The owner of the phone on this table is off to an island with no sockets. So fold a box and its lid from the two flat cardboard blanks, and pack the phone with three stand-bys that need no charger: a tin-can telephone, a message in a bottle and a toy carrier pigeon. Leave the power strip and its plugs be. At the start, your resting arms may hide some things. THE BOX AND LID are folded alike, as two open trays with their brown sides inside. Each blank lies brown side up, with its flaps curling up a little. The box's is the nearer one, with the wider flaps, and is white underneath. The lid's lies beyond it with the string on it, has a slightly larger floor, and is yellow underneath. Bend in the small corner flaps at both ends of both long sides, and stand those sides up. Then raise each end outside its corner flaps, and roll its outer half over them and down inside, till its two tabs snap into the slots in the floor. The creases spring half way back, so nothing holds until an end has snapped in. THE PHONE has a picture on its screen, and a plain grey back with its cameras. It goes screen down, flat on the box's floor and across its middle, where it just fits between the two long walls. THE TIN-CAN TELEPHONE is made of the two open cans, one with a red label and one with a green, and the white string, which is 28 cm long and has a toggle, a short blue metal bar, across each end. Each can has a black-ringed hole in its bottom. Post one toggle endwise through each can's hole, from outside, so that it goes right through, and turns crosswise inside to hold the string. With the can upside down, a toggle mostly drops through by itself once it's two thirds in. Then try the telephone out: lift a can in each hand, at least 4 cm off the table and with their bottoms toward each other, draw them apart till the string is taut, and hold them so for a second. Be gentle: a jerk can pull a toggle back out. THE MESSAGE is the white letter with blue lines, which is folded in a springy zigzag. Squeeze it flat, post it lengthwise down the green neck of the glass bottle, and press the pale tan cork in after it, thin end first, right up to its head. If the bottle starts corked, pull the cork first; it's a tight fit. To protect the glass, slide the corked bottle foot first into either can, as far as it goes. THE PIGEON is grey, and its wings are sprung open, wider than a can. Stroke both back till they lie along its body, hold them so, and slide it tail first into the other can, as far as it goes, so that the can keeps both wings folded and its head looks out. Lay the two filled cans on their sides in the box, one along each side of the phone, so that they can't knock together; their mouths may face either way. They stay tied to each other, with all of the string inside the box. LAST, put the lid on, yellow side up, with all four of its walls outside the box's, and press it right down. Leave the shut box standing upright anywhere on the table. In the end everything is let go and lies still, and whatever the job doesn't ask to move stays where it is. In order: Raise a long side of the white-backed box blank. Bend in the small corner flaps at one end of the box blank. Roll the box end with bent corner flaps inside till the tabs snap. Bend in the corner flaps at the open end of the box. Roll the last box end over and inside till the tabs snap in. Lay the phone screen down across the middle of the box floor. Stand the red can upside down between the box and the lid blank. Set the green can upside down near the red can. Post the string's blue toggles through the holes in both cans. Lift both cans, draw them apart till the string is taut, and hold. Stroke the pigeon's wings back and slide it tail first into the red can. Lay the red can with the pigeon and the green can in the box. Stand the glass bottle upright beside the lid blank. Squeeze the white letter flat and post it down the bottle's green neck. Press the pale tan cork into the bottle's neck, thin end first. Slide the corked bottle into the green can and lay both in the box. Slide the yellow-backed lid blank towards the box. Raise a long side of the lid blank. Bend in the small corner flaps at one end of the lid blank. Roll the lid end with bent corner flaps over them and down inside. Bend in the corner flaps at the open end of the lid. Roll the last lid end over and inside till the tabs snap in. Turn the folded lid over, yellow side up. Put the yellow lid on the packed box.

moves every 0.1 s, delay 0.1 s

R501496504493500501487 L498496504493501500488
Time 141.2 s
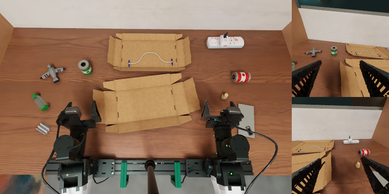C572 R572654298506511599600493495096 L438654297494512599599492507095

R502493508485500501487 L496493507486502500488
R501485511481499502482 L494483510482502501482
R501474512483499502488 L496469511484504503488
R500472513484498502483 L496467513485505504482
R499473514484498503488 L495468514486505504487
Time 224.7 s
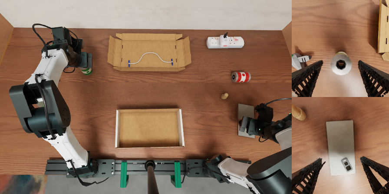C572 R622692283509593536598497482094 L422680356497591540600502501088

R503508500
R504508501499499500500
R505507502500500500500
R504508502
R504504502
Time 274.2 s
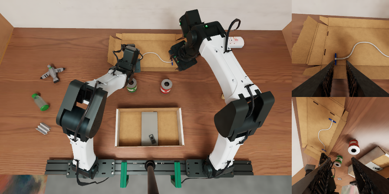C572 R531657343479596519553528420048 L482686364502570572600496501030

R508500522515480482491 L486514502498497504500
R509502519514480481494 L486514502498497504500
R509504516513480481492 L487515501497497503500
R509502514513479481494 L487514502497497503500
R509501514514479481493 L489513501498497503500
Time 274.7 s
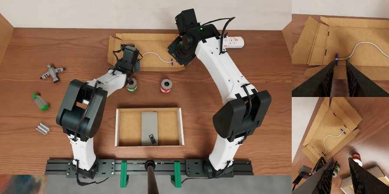C572 R533658352489593535574531440035 L481686364501570572600497502030

R509499514515479481495 L491511501498498503500
R509503513516480481495 L492511501498498502500
R509507513516480481500 L492511501498498502500
R509518511514481480500 L493511501498498502500
R508526510513481480500 L493510501498498502500
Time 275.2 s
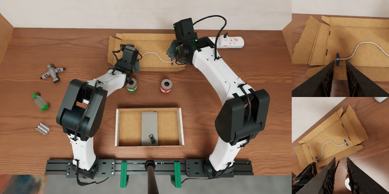C572 R535666360495585553591526469027 L480686364500570572600497502030

R507520505508485484500 L493511501498498502500
R506522504507486485500 L493510501498498502500
R504522509509487486500 L493510501498498502500
R506528507508488486500 L493510501498498502500
R506524503503492488500 L493510501498499502500
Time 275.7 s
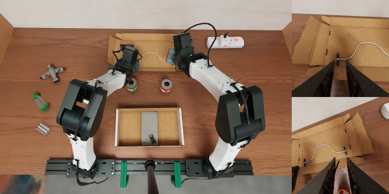C572 R536675364495576565598517488027 L480686364500570572600497503030

R506527502501493489500 L493510501498499502500
R506526504502494490500 L494508501
R507527503502494490500 L495506501
R507527502500495491500 L495506501
R506524501500496492500 L495506501
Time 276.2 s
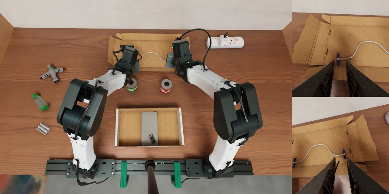C572 R536682365495573569599510498027 L479688364500570571600498503030

R505520502500497493500 L495506501
R506519501500497493500 L496505501
R506519502500497493500 L497502501
R506520502500497493500
R507518501499498494500
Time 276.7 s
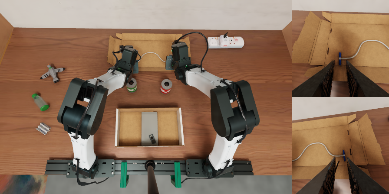C572 R535685366494570571600506502027 L478689364498571570600499503030

R507515500499499495500
R507512500499500495500
R507511500499500496500
R507511500498501496500
R507511500498501496500
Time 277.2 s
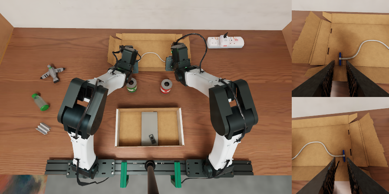C572 R535687366494570571600505504027 L478689364498571570600499503030

R507510501498501496500
R507510501498501496500
R507510501498501496500
R507510501498501496500
R507510501498501496500
R506507501499501497500
R504501502
R502497503
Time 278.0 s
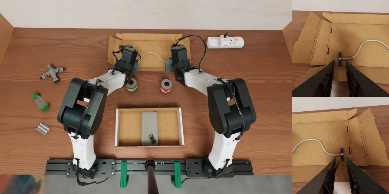C572 R537690366496572569600502503027 L478689364498571570600499503030

R501497503
R500497502
R501497502
R500497502
R500497502
R500497502
R500497502
R500497502
R500497502
R500497502
R500497502
R500498502
R500501502500499500500 L501503500
R501506502 L501508499499499500500
R500505502 L501508499
R499509501 L502510499
R499511500499498500500 L502510500
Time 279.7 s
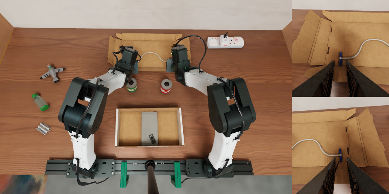C572 R538691366497572570600501503027 L478691364497572569600500504029

R499510500 L502508500
R499512499 L502511499499499500500
R498512499 L502512498
R497510498 L503510499
R498513497497498501500 L503509499499500499500
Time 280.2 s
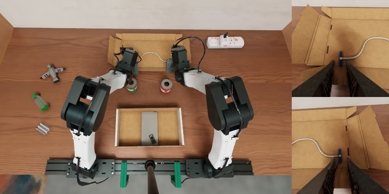C572 R538693367497571570600500504027 L477694364496572569600501504029

R498513497497498501500 L504509499
R498514497497498501500 L504509499
R497513498 L504510499
R496512498 L504510499499500499500
R496511499 L503511498
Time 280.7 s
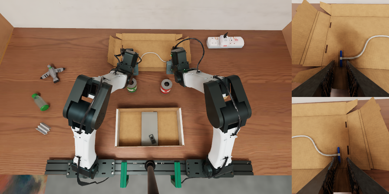C572 R538697367498573569600499504026 L477697364496572569600501504029

R496509498 L503509498
R496507497 L503509497
R496505497 L503509496
R496506497 L503509496
R496506497 L503509496
R496506497 L503509496
R496506497 L503509496
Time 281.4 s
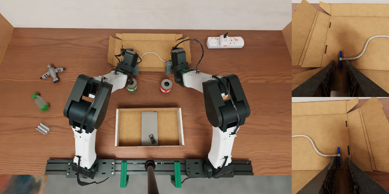C572 R538698367498573569600499504026 L478697365496572569600501504029

R496506497 L503509495
R497505497 L503509495
R498505497 L502508495
R498505497 L502508495
R498505497 L502508495
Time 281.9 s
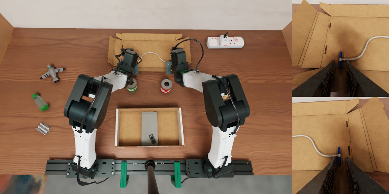C572 R538698367497572569600500504026 L478697365496572570600501505029

R498505497 L502508495
R498505497 L502508495
R498505497 L502508495
R498505497 L502508495
R498505497 L502508495
R499505497 L501508495
R499505497 L500508496
R499505497 L500508496
R499505497 L500508496
R499505497 L500508496
R499505497 L500508496
R500504497 L501508496
R500504497 L501508496
R500505497498500500474 L501508495497500500471
R500504497498500500474 L500508496497500500471
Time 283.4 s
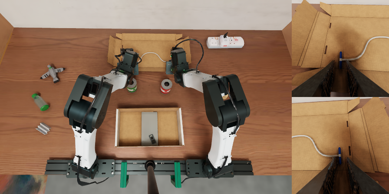C572 R537698367495572569600501505017 L477697365495571570600501506020

R503504497499501498492 L501508495497501499491
R504504497499502498495 L502508495497501499500
R504504497499502497495 L503508495497502499500
R504504497499502498495 L503508495497502499500
R505504497499502498495 L502508495497502500496
R505504497499502498495 L503508495497502500496
R504504497499502498495 L502508495497502500496
R504505497498502498495 L502508495497502500496
R505504497499502498495 L502508495497502500496
R505504497499502498495 L502508495497502500496
R504504497499502497495 L502508495497502500496
R504504497499502497495 L502508495497502500496
R505504497499502498495 L502508495497502500496
R505504497498502498495 L502508495497502500496
R504504497498502498495 L502508495497502500496
R504504497499502498495 L502508495497502500496
R504504497499502498496 L502508495497502500496
R505504497499502498496 L502508495497502500496
R505504497499502498496 L502508495497502500496
R504504497499502497496 L502508495497502500496
R504504497499502497496 L502508495497502500496
R505504497499502498496 L502508495497502500496
R505504497498502498496 L502508495497502500496
R505504497498502498496 L502508495497502500496
R504504497499502498496 L502508495497502500496
R504504497499502498496 L502508495497502500496
R504505497499502497496 L502508495497502500496
R505504497499502498496 L502508495497502499496
R505504497499502498496 L502508495497502500496
R505481497498502498496 L502485495497502500496
R504458496498502498496 L501462495497501500496
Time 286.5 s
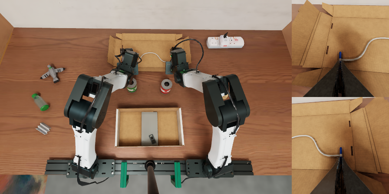C572 R537698367494573568600502506005 L477697365494572569600502507005

R504433498 L502438497
R502413505504502500496 L504416501503501497496
R498416516511502502496 L507421510508501495496
R497427522515502503496 L509430516512501494496
R497433511507507506496 L507434507506497491496
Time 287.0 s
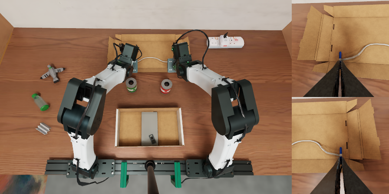C572 R538685363496579561600500506005 L477685362494578563600504506005

R498431501498511509496 L505433496498493488496
R495422502497515513496 L507425497498489484496
R493426511506513513496 L508428507505491485496
R493432508505514514496 L506433505505489484496
R494442498499515514496 L503443497499488484496
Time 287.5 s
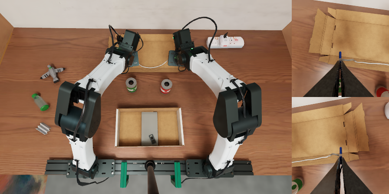C572 R537676359497587549600506495005 L478675358495586550599497515005

R493441497496517515496 L502444494496485482496
R493445499496518516496 L503447497496484480496
R493455499495519516496 L503457496494484480496
R495470497492519516496 L503470494492484481496
R496477495490519516496 L503480493490484481496
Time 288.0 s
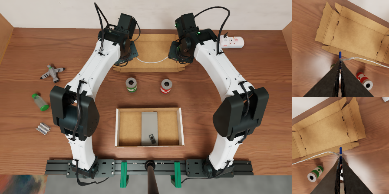C572 R534662353490594533594519473005 L478661353503594535592483536005

R496480494490519516496 L504485491489485482496
R494479494490519516496 L504484491490485481496
R493480493490519516496 L505483491490485481496
R493481493490518515496 L505484490490484481496
R494482492489518515496 L505485490489484482496
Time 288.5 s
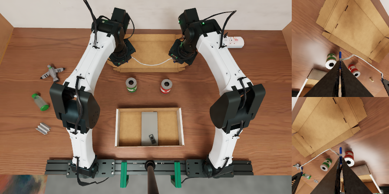C572 R533662347479597515582526449005 L479661348515597518579477558005

R494482492489518515496 L505485489489485482496
R494483492489518515496 L505485490489485482496
R493483492488518515496 L505485490489485481496
R493483491488518515496 L506485489488485481496
R493484491489518515496 L506485488488485481496
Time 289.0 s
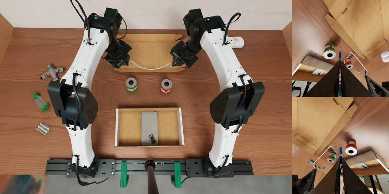C572 R530661342464593500565525428005 L479661342531595503561478576005

R493484490488518515496 L506486488488485482496
R494487485485517515496 L506487487487484482496
R494488483484517515496 L505491484485484482496
R493489483484517514496 L505493481484485482496
R493488483484517514496 L505492481484485481496
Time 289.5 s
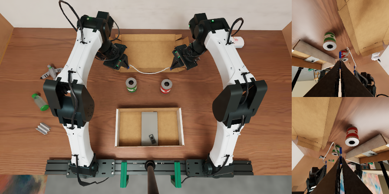C572 R528662337447584490545517412005 L480662338548587493541484590005

R493486484484517514496 L505490481485485481496
R494486484485517515496 L505490482486484481496
R494486485486517515496 L505489483487484481496
R494487490492513511496 L505487489493488485496
R495484496498509507496 L505483494499492489496
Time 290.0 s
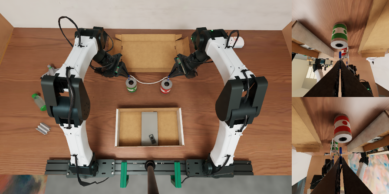C572 R526668330432571481525498403005 L481670331565574483522504598005

R497483499502506505496 L504482497503495492496
R499483500503504503496 L503482497504496494496
R500484500504503502496 L501482498504497495496
R501485501504503502496 L500481498504497495496
R501486500504503501496 L500482499505497495496
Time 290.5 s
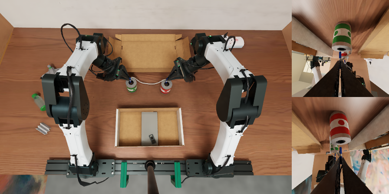C572 R525671329429568481522495402005 L482673330568571483518506598005

R501485501504503501496 L500483499505497496496
R501482502505502501496 L500480499505498496496
R501480502505502501496 L500477499505498496496
R501479503505502501496 L500476500505499496496
R502479503505502500496 L499477499505499497496
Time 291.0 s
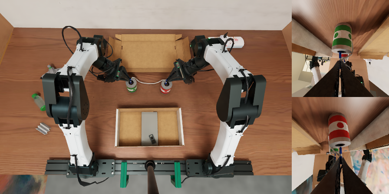C572 R525673329428567481521495402005 L482674330569570483517506598005

R502479503505502500496 L499477501506499497496
R502479503505502500496 L499477501506499497496
R502479503505502500496 L499477501506499497496
R502479503505502500496 L499477501506499497496
R502479503505502500496 L499477501506499497496
R502479503506502500496 L500478501506499497496
R502479503506502500496 L500483500504499498496
R502481502505501500496 L501492499
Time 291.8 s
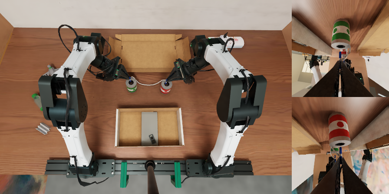C572 R525672329428567482520495402005 L482670330571570487516502599005

R502485501504501500496 L500499498
R501487502503501500496
R501487501503501500496
R501487502503501500496
R501487502503501500496
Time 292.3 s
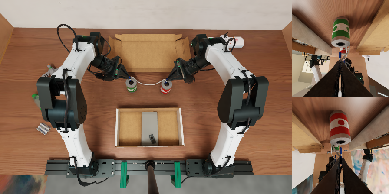C572 R525671329428567483520496402005 L482669330571569487516502599005

R501487502504501500496
R501487502504501500496 L500498500
R501487501503501500496 L501498500
R502487501503501500496
R501487501503501500496
